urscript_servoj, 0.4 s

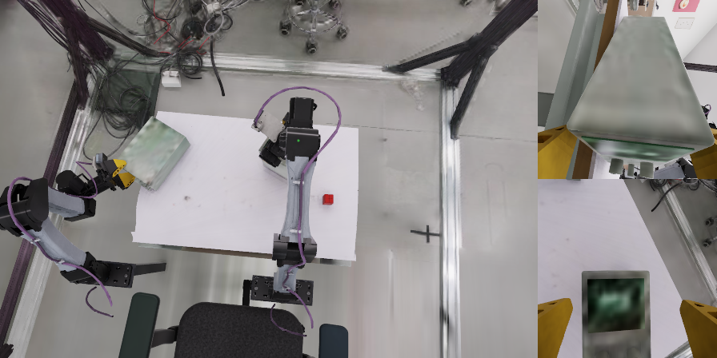R joints 1 116 130 -82 -20 -59, 443 -245 255, 34 35 -87, 87 -47 15, 93. L joints 20 124 30 74 69 -74, 366 280 38, 63 -77 -12, 12 -6 99, 93. Camera 118 -255 1075, 24 2 -97, 9 -100 0
servoj([0.0204, 2.0256, 2.2625, -1.4273, -0.3544, -1.0254]) # right
rq_move(0) # right
servoj([0.3488, 2.1610, 0.5213, 1.2912, 1.2125, -1.2912]) # left
rq_move(0) # left

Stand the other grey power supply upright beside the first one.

servoj([0.0213, 2.0679, 2.2816, -1.4692, -0.3955, -1.0385]) # right
servoj([0.2705, 2.2070, 0.5909, 1.3640, 1.1112, -1.3658]) # left
